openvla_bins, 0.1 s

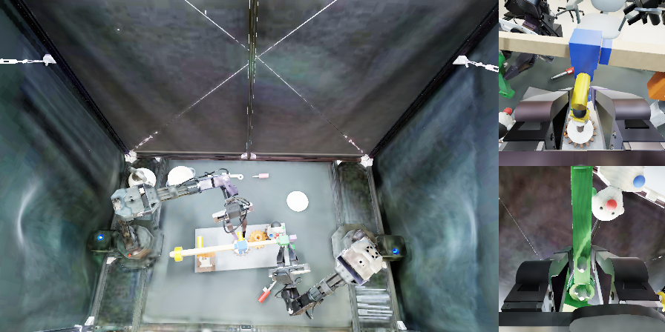R 139 307 1080, -9 -89 45, -93 24 29, 18. L -36 259 1043, 26 96 8, -95 27 -17, 17. Camera 1256, 2 -45 -90

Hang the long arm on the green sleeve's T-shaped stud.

126 129 128 126 119 133 44 128 128 128 128 128 128 42
